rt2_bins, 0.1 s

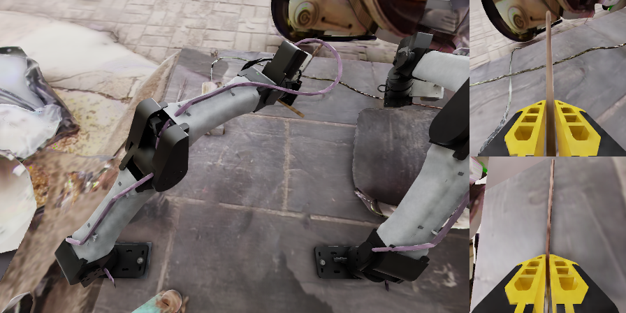R 488 -558 21, 17 -60 -78, -93 16 -32, 5. L 496 -176 80, 64 -47 -61, -60 -80 -1, 11. Camera 54 -10 548, 39 1 -92, 1 -100 0

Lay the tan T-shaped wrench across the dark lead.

0 128 128 128 128 128 128 255 127 128 124 128 127 128 255
